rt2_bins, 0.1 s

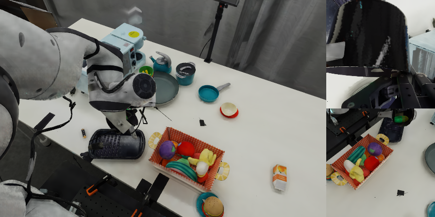R 450 146 211, 22 55 -80, 11 80 58, 8. Camera 72 -255 871, 53 28 -80, 47 -89 0

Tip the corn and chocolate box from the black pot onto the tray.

0 121 134 126 132 132 119 255
